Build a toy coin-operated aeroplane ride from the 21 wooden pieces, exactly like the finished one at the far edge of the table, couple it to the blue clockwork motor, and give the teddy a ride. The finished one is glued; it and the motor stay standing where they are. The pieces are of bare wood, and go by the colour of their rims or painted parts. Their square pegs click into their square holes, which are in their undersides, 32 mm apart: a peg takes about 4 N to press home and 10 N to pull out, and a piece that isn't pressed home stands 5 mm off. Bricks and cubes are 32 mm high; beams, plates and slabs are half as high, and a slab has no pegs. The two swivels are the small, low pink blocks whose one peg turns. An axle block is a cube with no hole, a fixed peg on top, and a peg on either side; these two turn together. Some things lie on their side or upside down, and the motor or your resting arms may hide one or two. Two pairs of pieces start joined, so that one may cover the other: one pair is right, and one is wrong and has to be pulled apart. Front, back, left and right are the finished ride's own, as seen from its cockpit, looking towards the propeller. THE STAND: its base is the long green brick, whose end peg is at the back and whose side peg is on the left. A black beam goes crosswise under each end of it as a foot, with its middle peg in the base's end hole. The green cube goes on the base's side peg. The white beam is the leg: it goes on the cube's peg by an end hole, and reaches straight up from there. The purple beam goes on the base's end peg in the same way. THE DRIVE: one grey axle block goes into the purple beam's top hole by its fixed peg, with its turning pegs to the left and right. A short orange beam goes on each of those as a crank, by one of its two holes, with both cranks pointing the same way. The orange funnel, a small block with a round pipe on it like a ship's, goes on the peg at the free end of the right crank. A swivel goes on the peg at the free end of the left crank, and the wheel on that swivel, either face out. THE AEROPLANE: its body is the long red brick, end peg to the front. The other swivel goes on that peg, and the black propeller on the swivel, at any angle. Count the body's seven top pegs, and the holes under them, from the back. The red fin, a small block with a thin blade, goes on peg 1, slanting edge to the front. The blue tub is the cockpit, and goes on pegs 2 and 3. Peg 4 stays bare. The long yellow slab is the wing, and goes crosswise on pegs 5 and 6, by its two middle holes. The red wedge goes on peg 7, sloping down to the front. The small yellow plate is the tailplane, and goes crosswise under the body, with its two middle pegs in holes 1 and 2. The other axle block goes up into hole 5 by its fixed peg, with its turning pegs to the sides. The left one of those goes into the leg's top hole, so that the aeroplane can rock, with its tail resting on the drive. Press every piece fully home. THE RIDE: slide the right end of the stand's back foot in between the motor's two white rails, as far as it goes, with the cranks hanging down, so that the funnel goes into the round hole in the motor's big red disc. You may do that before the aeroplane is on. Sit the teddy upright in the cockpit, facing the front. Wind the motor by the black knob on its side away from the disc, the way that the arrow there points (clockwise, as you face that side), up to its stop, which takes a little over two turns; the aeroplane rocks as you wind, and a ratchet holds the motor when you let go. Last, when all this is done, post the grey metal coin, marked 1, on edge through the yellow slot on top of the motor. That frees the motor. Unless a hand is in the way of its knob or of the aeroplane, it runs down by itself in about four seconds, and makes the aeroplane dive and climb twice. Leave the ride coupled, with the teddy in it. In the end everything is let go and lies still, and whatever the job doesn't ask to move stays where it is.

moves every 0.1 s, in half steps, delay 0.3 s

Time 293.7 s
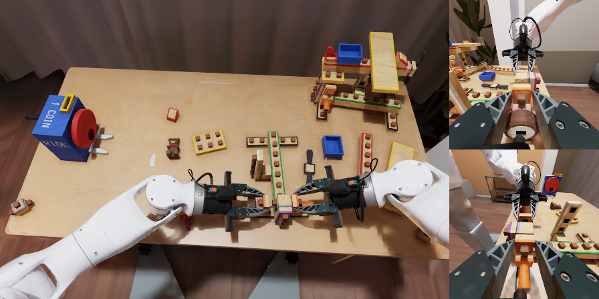C562 R541681312413549501499497600030e601601250 L526683312597523502501502400031e406649259

hold
L506500498502500498490
L510500497
L510502499
L508502499
L508500501
L510500501
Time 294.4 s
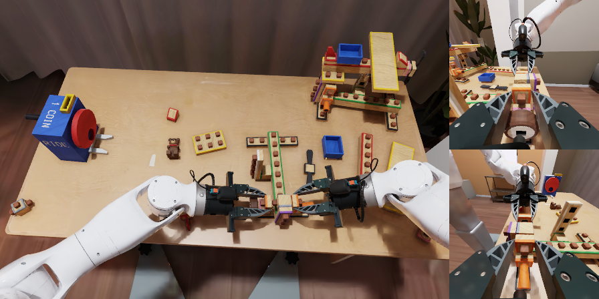C562 R541681312413549501499497600030e602601250 L527683312598522502501503400031e407650259

L506500501
hold
hold
hold
L504500500
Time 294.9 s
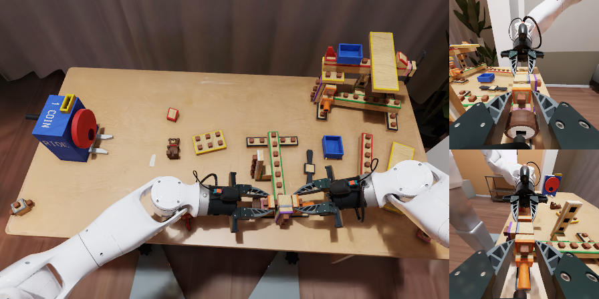C562 R542682312413549501499497600030e602601250 L529683312598522502502503400031e408650259

L508500499
L510500499
L510500501
L510500501
L512500499
L510500499
L512498499
